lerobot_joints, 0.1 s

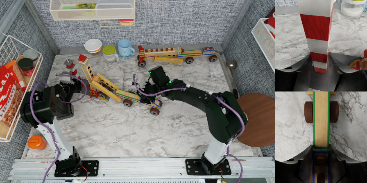R joints 34 103 69 -15 -25 -26, 335 -8 82, 25 68 -69, 94 -35 -1, 32. L joints 15 117 37 76 23 2, 472 373 70, 99 -13 -6, -13 -99 -1, 30. Camera -117 3 859, 54 1 -84, -1 -100 -2
{"right_j1.pos": 34.2, "right_j2.pos": 103.2, "right_j3.pos": 68.6, "right_j4.pos": -15.3, "right_j5.pos": -25.5, "right_j6.pos": -25.9, "right_grip.pos": 38, "left_j1.pos": 15.4, "left_j2.pos": 116.9, "left_j3.pos": 37.2, "left_j4.pos": 76.1, "left_j5.pos": 23.2, "left_j6.pos": 1.9, "left_grip.pos": 36}

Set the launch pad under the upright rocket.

{"right_j1.pos": 34.0, "right_j2.pos": 103.2, "right_j3.pos": 68.8, "right_j4.pos": -15.5, "right_j5.pos": -25.1, "right_j6.pos": -25.6, "right_grip.pos": 0, "left_j1.pos": 15.4, "left_j2.pos": 116.9, "left_j3.pos": 37.2, "left_j4.pos": 76.1, "left_j5.pos": 23.2, "left_j6.pos": 1.9, "left_grip.pos": 30}
